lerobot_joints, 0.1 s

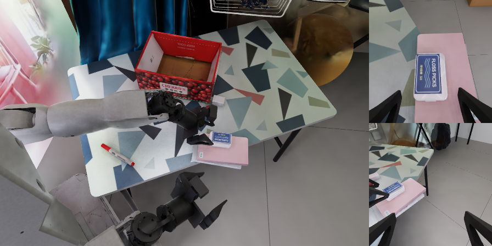R joints 30 -2 -3 126 -5 -27 0, 451 -249 178, 94 -1 -35, -2 -100 -2, 89. L joints 11 6 -30 -87 -4 43 22, 601 -83 71, 52 -53 -66, -71 -70 1, 72. Camera 261 -376 869, 32 41 -86, 79 -61 0
{"right_j1.pos": 30.3, "right_j2.pos": -2.5, "right_j3.pos": -3.2, "right_j4.pos": 126.4, "right_j5.pos": -5.1, "right_j6.pos": -26.9, "right_j7.pos": -0.2, "right_grip.pos": 99, "left_j1.pos": 10.9, "left_j2.pos": 6.4, "left_j3.pos": -30.1, "left_j4.pos": -87.1, "left_j5.pos": -3.9, "left_j6.pos": 43.1, "left_j7.pos": 22.2, "left_grip.pos": 80}

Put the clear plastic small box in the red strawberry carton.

{"right_j1.pos": 30.2, "right_j2.pos": -2.4, "right_j3.pos": -3.0, "right_j4.pos": 126.3, "right_j5.pos": -4.9, "right_j6.pos": -26.9, "right_j7.pos": -0.4, "right_grip.pos": 99, "left_j1.pos": 13.5, "left_j2.pos": 4.1, "left_j3.pos": -30.9, "left_j4.pos": -81.8, "left_j5.pos": -4.4, "left_j6.pos": 42.8, "left_j7.pos": 21.2, "left_grip.pos": 80}
